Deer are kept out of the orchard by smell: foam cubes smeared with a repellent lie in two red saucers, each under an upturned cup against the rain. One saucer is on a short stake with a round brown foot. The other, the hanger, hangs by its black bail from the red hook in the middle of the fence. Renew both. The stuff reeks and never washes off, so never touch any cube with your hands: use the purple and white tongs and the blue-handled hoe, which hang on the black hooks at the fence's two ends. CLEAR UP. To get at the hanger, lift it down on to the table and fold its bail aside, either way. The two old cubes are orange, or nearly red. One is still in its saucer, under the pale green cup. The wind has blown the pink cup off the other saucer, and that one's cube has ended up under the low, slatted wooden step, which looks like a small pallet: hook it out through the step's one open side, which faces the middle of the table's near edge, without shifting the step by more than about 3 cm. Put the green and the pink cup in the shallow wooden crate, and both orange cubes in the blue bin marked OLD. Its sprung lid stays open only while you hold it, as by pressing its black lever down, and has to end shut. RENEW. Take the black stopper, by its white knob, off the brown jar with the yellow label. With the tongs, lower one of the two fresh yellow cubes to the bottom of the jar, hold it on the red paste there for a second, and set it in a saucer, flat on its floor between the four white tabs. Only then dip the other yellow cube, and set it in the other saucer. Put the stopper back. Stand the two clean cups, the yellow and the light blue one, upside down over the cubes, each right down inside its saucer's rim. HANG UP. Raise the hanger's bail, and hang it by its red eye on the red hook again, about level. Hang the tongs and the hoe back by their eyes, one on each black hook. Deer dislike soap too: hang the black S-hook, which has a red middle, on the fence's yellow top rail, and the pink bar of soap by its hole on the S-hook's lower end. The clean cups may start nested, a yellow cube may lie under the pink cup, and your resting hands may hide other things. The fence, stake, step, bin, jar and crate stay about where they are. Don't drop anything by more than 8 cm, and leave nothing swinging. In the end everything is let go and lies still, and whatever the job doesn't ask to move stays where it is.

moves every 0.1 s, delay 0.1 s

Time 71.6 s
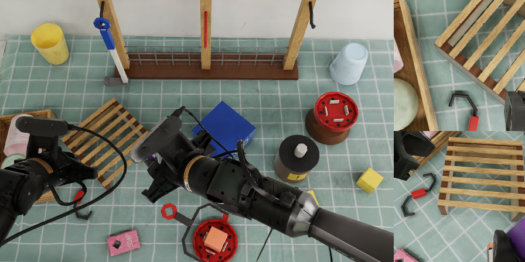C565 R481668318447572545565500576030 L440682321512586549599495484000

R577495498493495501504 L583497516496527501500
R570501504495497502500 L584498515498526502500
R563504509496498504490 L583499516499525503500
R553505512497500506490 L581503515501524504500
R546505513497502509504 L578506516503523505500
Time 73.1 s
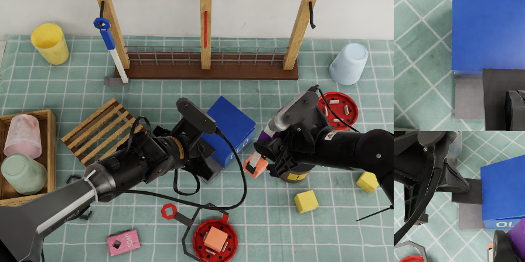C565 R526670326441571539567516572030 L496696330536585538574499433000

R499498498 L493534494496500505500
R499499500500500500504 L492529494496500505500
R500500500 L492524493496501505500
R500500500500500500490 L492522493496501505500
L491521493496501505500
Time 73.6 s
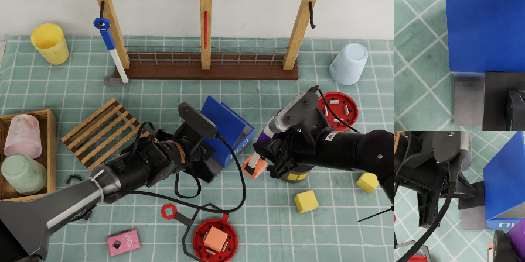C565 R526669325440570539567517572030 L496700331536585539574499433000

R500500500500500500504 L491520493496500505500
L492517494496500504500
R500500500500500500490 L495511496497500503500
L496509497498500503500
R500500500500500500504 L496508498498500502500
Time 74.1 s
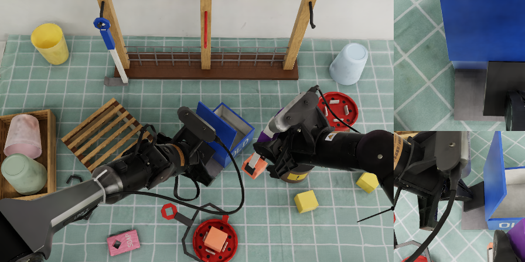C565 R526669325440570539567517572030 L495703330534586537574500433000

L496506498
R500500500500500500490 L498504499
L498504498
R499497508502498498504 L498504498
R498493516505496495500 L498504498
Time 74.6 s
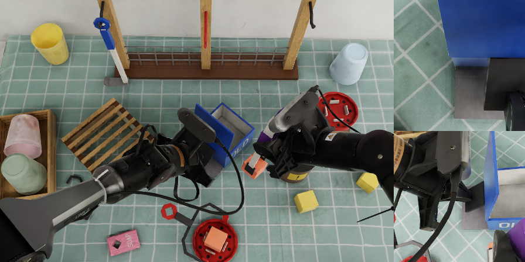C565 R526669325440570539567517573030 L495704329534587537574500433000

R495487536509494493490 L498503498
R492484552511493490490 L498503498
R483496554502498497504 L499504498
R475510550493504505500 L499503498
R478526530490505506490 L498503498
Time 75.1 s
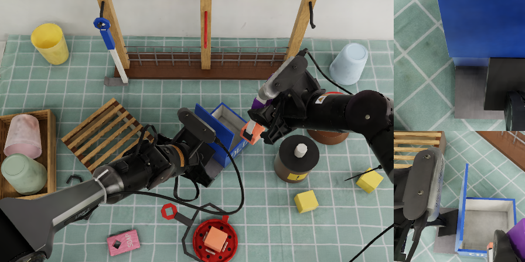C565 R522664342442570541564507577030 L495704329533587537574500433000

R483533515492504505490 L498503499
R489535506497503503504 L498503499
R492538502 L498503498
R494536501501501500490 L499503498
R496533500 L499503498
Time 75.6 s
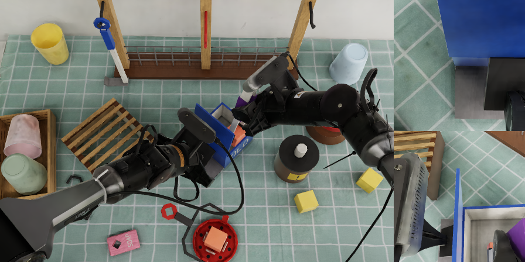C565 R517677346440570538566518573030 L495704329533587537574500432000

R497521501501500499504 L498503498
R499512502 L498503498
R499506503500501500490 L498503498
R500505503 L498503498
R500506502500501499504 L498503498
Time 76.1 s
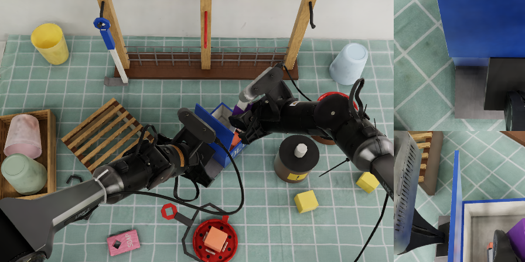C565 R516682345439570538566518573030 L495704329533587537574500432000

R500506502 L498503498
R500505502500500499490 L498503498
R500503501 L498503498
R500502500500500500504 L499503498
L499503498
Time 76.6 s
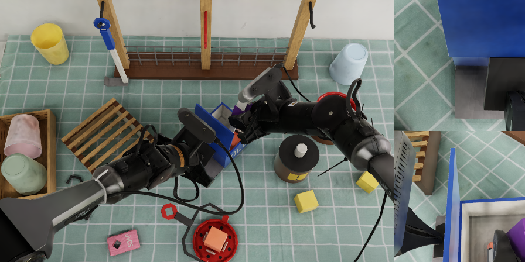C565 R516684346440570538567517572030 L495704329533587537574500432000

R500500500500500500490 L498503498
L498503499
R500499500500500500504 L498503499
R500499500500500500514 L498503498
R500499500500500500511 L499503498
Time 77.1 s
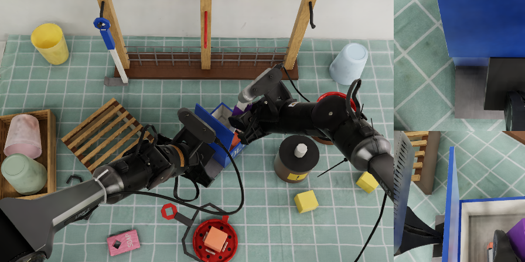C565 R516684346440570538567517572033 L495704329533587537574500432000

R500499500500500500505 L499503498
L498503498
L498503499
L498503499
L499503498
L499503498
R501490501 L498503498
R502481502 L498503499
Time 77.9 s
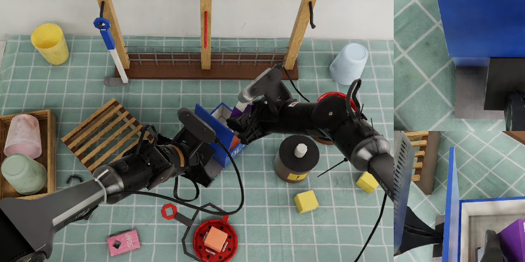C565 R516684346440570538567517572043 L495704329533587537574500432000

R506465502502499499500 L498503498
R509453501503499498500 L499503498
R520459480507497492500 L499503498
R530472459511495486500 L498503498
R523489437510495486500 L498503499
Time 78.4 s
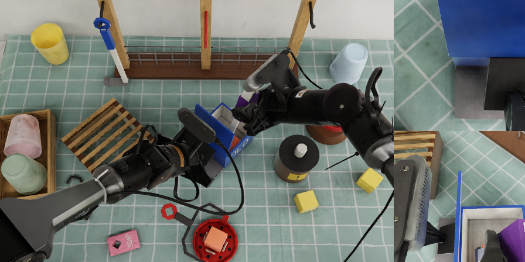C565 R519671344443571541566511574043 L495704329533587537574500432000

R512501425505495490500 L498503499
R499507420501495495500 L498503498
R493507423501494498500 L499503498
R488509427501492500500 L499503498
R486511430502491501500 L498503498
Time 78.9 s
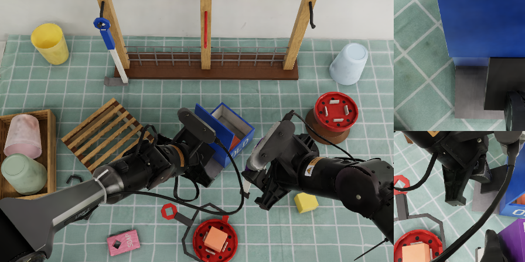C565 R520671312447576538558499581043 L495704329533587537574500432000

R484514439502490503500 L498503499
R483515447502490505500 L498503498
R485511462502492505500 L499503498
R487507473502494505500 L499503498
R493502487502497504500 L498503498
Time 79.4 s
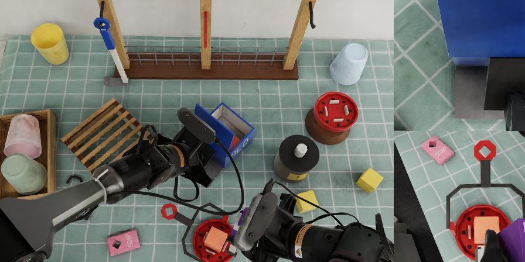C565 R513677288440574530545501589043 L495704329533587537574500432000

R497499495502499503500 L498503499
R499498500 L498503499
R499498501 L498503498
R499498501 L499503498
R500498501 L499503498
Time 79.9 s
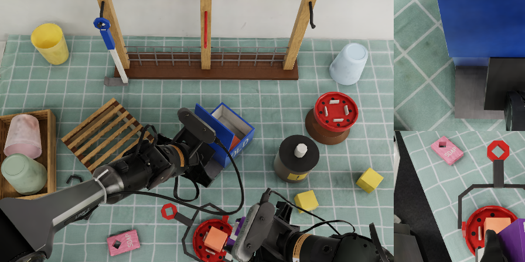C565 R511677285438573529544501590043 L495704329533587537574500432000

L499503498
L498503499
L498503499
L498503499
L499503498
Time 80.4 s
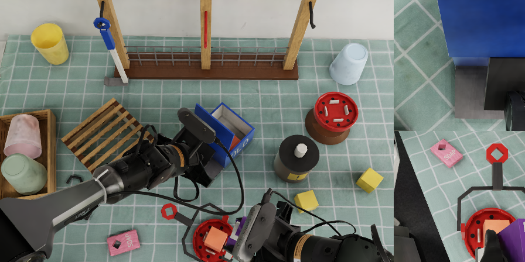C565 R511677285438572530544500590043 L495704329533587537574500432000

R491503504 L499503498
R483506508 L499503498
R477513511 L498503498
R474518512 L498503499
R481519508 L498503499
R488520504 L499503498
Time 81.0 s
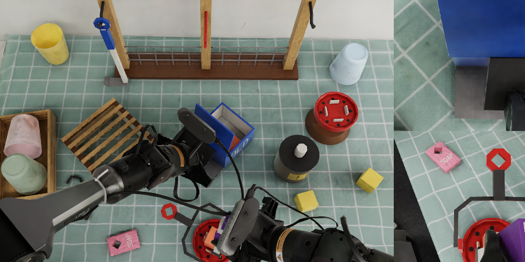C565 R506682289438572531544499590043 L495704329533587537574500432000

R495515501 L499503498
R498510500 L499503498
R498505499 L498503499
R499504500 L498503499
R499504500 L498503499
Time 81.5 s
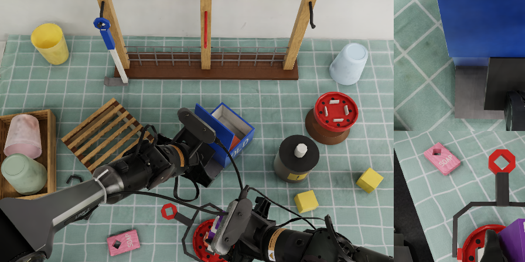C565 R504685290437571531543499590043 L495704329533587537574500432000

R499505500 L499503498
R499503500 L499503498
L499503498
L498503499
L498503499
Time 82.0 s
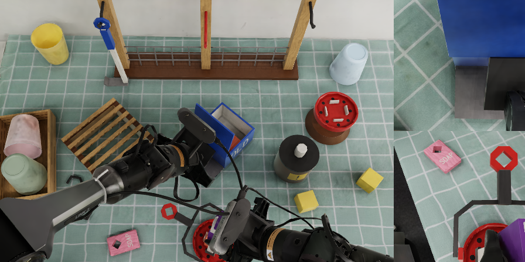C565 R503686289438572530544500590043 L495704329533587537574500432000

L498503498
R500500500500500499480 L499503498
R500500500500500499480 L499503498
R500500500500500500489 L498503498
R500499500500500500494 L498503499
R500499500500500500494 L498503499
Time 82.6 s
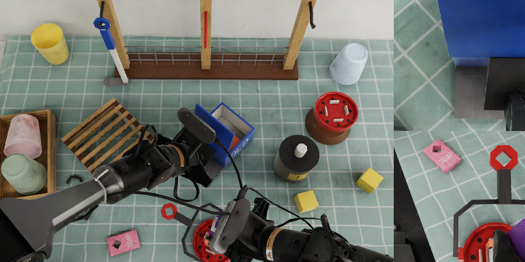C565 R504686290438572530544500590030 L495704329533587537574500432000

R500499500500500500494 L499503498
R500499500500500500504 L499503498
L499503498
L498503499
L498503499
L498503499
L499503498
L499503498
L499503498
R500490500 L498503499
R500480500 L498503499
R502463501498502501500 L498503498
R504450502496503502500 L499503498
R516448517494507500500 L499503498
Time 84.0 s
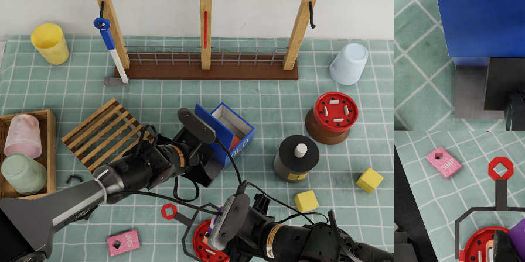C565 R503679290438573530544501590030 L495704329533587537574500432000

R527451531493511498500 L498503499
R534467546496509495500 L498503499
R535480553500505493500 L499503498
R531492562503501493500 L499503498
R526499568503499493500 L498503498
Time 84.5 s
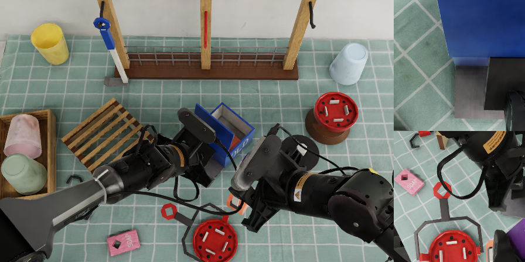C565 R515662307446577535556501583030 L495704329533587537574500432000

R518501573503498496500 L498503499
R513501575502497499500 L498503499
R501503576497501507500 L499503498
R491504575493504513500 L499503498
R481509566486509519500 L499503498
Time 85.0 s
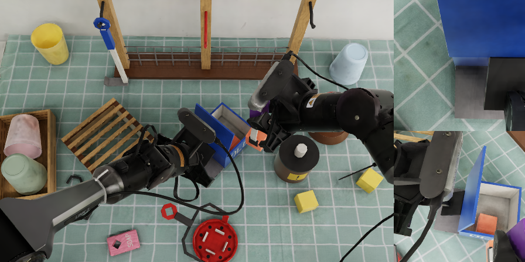C565 R522663339448577536556499583030 L495704329533587537574500432000

R477513557482511523500 L498503499
R478518538482510521500 L498503499
R482521523484509517500 L498503499
R485526507490506511500 L499503498
R488529498496504506500 L499503498
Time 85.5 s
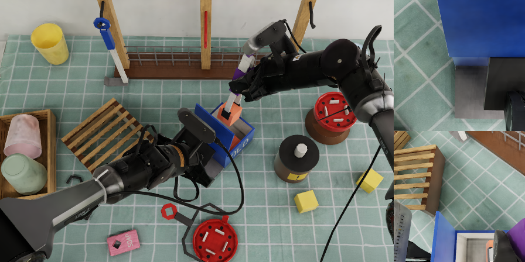C565 R515672358435570529563530571030 L495704329533587537574500432000

R491529495499502504500 L499503498
R491528494 L498503499
R494518496 L498503499
R496509498 L498503499
R498504499 L499503498
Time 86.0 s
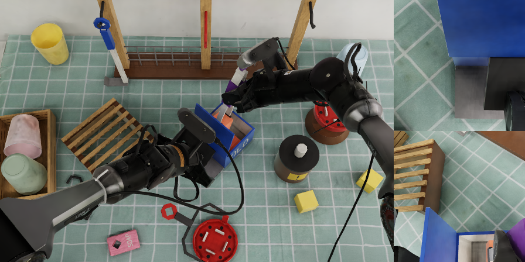C565 R513682357433568529564533569030 L495704329533587537574500432000

R498502499 L499503498
R499502499 L499503498
R498503498 L498503499
R499502499 L498503499
L498503499
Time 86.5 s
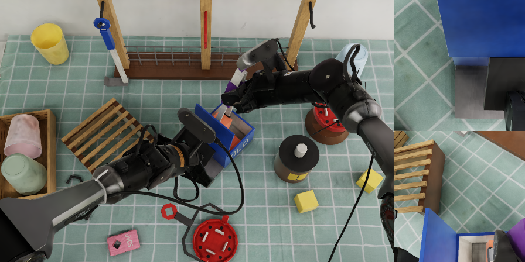C565 R512682357433568529564534569030 L495704329533587537574500432000

L499503498
L499503498
L499503498
R500501500500500500514 L498503499
R500500500500500500511 L498503499
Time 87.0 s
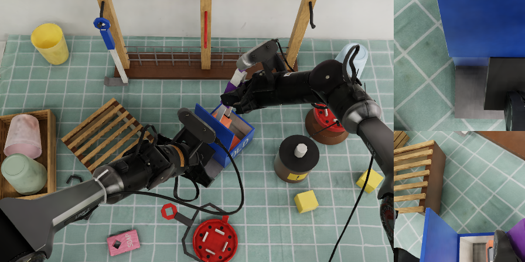C565 R512682356432568529564534569033 L495704329533587537574500432000

L498503498
L499503498
L499503498
L498503498
L498503499
L498503499
R503491502 L499503498
R505481504 L499503498
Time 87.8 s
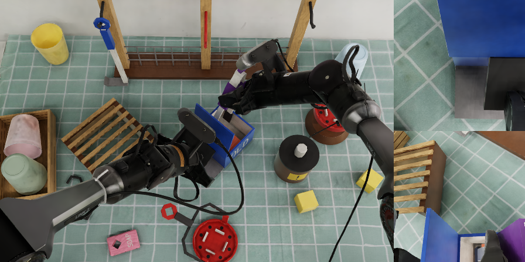C565 R512682356432567529564534569043 L495704329533587537574500432000

R510468499504500495500 L499503498
R517460494509500490500 L498503499
R527461473514504483500 L498503499
R533464456518507479500 L498503499
R537473441515513483500 L499495498
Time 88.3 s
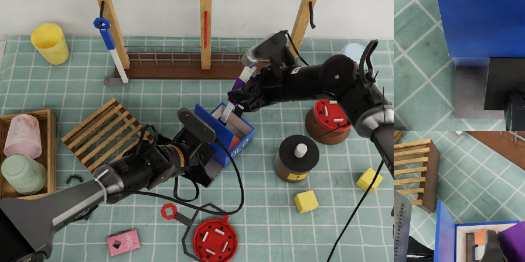C565 R518671352442573536568520570042 L495704329533587537574500432000

R540481435510518488500 L499487498
R543487434506522495500 L499478499
R546490434503524499500 L503466503
R549502439503524501500 L508457508503500497500
R552514443503523500500 L513452513504500496500
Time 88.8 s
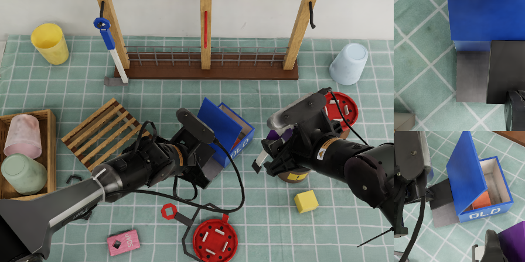C565 R533665322463575554585503552042 L493702327529590532574501433000

R553529450503520499500 L510445510504500495500
R552536458504518499500 L505441504504500495500
R542531471504513499500 L500446498504500496500
R532523480504510500500 L497452495504501496500
R518510491503506500500 L499465496503501496500
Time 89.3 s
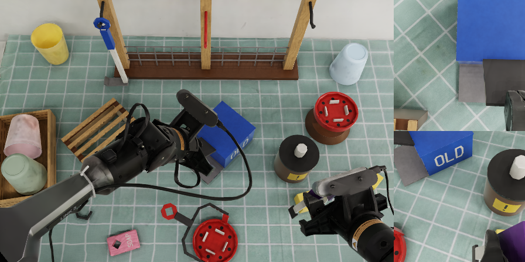C565 R552677302479574564595501531042 L493688329529590533574501433000

R510503497502503500500 L502474499504501496500
R505498501 L504478502504500495500
R503498501 L505480503504500495500
R502498500 L505480504504500495500
R502498500 L505480504504500495500
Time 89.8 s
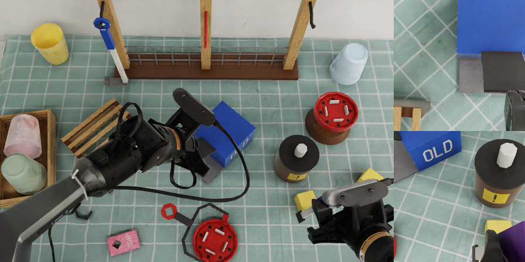C565 R555678300480572566596501528042 L492685327529590533574501433000

R502498500 L505483503504500496500
R502499501 L503489502503500498500
L502495501
L501498501
hold
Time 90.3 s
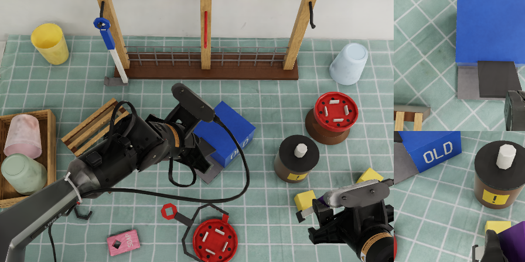C565 R555678300480572567596501527042 L493680328532588535574500433000

hold
R499502506500501499500
R497504511500501498500
R494507518499500497500
R491509523498500497500
R490514521499499497500
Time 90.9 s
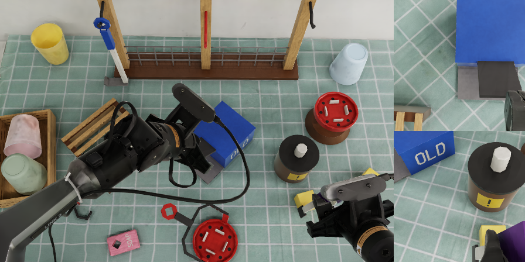C565 R555679303484573566597498526042 L493680328532588535574500433000

R490518517
R492518511
R495518506
R496512503
R497506503
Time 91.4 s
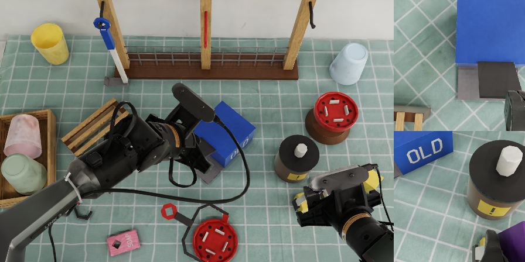C565 R554686308485574566596496526042 L493680328532588536574500433000

R497503502
R497502502
R497502501
R497502501
R498502501
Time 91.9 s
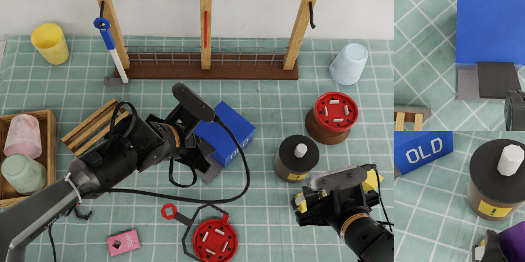C565 R553687309485574566596496526042 L493680328532588536574500433000

R498501501
hold
hold
hold
hold
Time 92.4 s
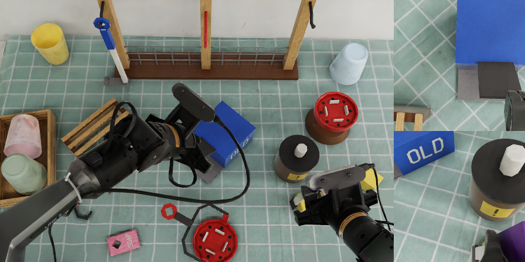C565 R553687309485574566596496526042 L493680328532588536574500433000

R500500500500500500481
R500500500500500500481
R500500500500500500489
R500500500500500500493
R500500500499500500493
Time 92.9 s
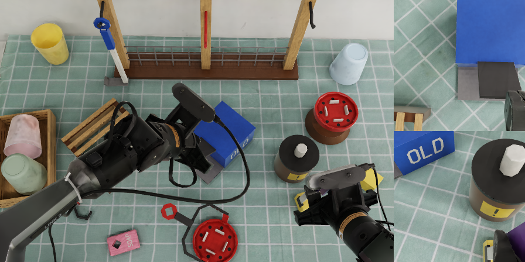C565 R553687309485574566596496526030 L493680328532588536574500433000

R500500500499500500494
R500500500500500500504
hold
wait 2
R499489500 L507501499502502497540
R500479500 L514502498504503493540
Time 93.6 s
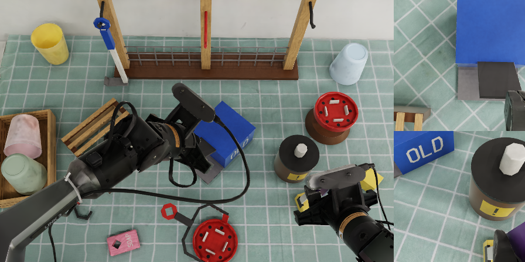C565 R553687309485574565596496526030 L494680328532588536574500433006

R505464501499502500500 L526505495508506488537
R509455501498503499500 L535509492511508484517
R523460506498509500500 L542511491515510482505
R536469510499513500500 L545510491517510481500
R544479514499516501500 L544508491518510481500
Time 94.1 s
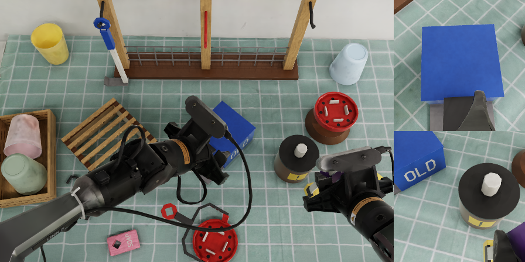C565 R557674311490576565598496520030 L506682326552573544567497426047

R545482516500516501500 L544510492518509481500
R543485517500514501500 L542513493517508482500
R542486518501512500500 L541514494517507483500
R534490515500509500500 L540515497515505483500
R525491512500506501500 L540515498514504483500
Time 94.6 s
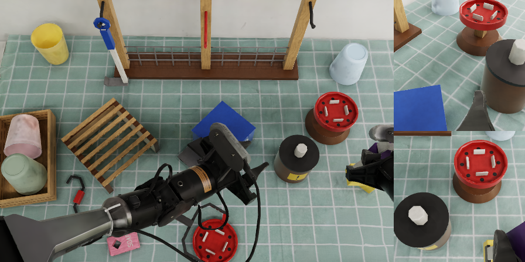C565 R576667318504575566600497497030 L525684322575542550556498417048

R513493507501503501500 L534515504509502488500
R505496503 L528514510505501494500
R500498501 L517510510502499498500
R499498501 L508507506
R499498501 L502507502
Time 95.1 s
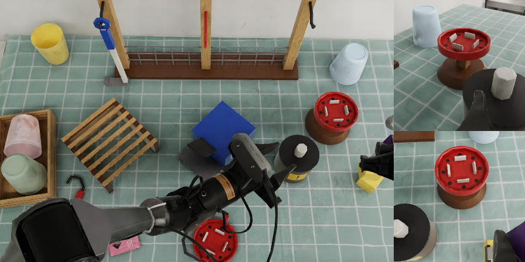C565 R581667320507575565600497493030 L538687324582526551553499415048

R499498501 L500507502
R499498501 L499507502
R500498501 L499507502
L499506501
L499504501
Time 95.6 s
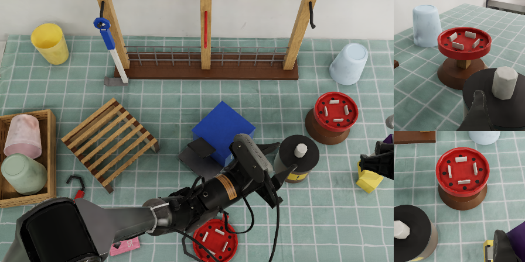C565 R581667320506575566600498493030 L538688324582526552554499416048

L499502501
hold
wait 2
L506502504
L513504507
L520505512
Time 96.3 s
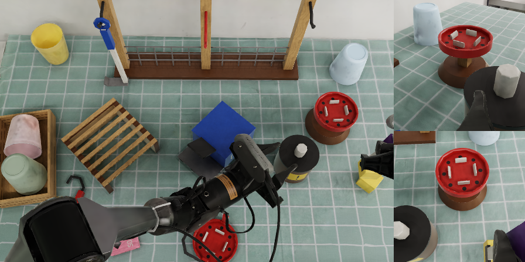C565 R581666320506575566600498493030 L539689325581526552554499416048

L524507514500501500500
L522508513
L518507510
L510505506
L504503502
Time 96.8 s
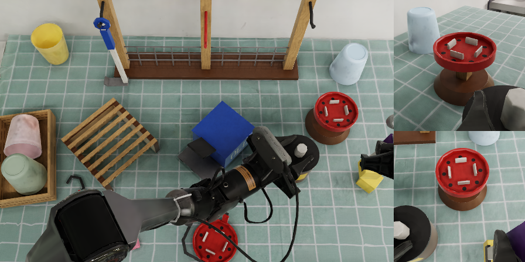C565 R581666320506575566600498493030 L547691330582525552554500416048

L501502501
L501502500
hold
L500502500
hold
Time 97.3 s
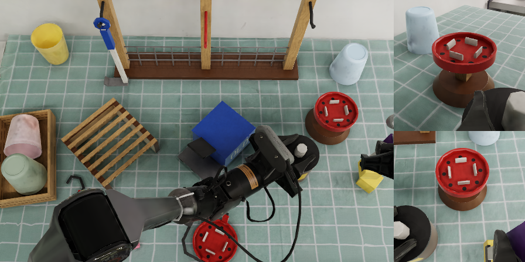C565 R581666320506575566600498493030 L548692330582525552554500416048

hold
hold
hold
hold
L500499500500500500462
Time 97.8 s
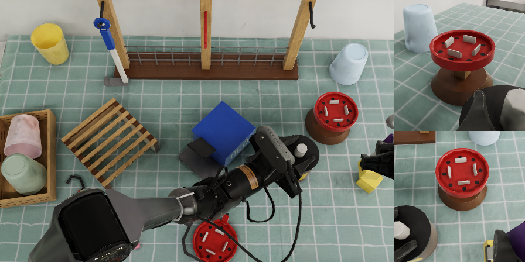C565 R581666320506575566600498493030 L548692329582526551553500415048

L500499500500500500462
L500500500500500500476
L500500500500500500489
L500500500500500500489
L500500500500500500489
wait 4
R492497502500497500500 L500490499
R484495503500494500500 L500480499
